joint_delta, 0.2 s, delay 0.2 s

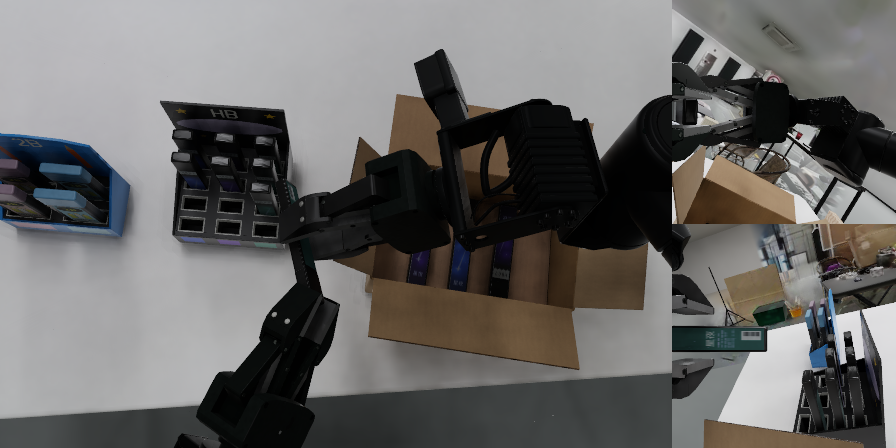R joints -61 -23 65 -54 -160 66 -32, 456 50 231, -16 88 -45, -17 -48 -86, 39. L joints -61 52 -113 -133 11 37 65, 388 46 244, 89 -45 7, -18 -48 -86, 22. Camera 326 28 803, 24 -1 -97, 0 -100 0

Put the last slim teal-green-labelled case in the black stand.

R479441507470445510443495 L510502522491540497510488
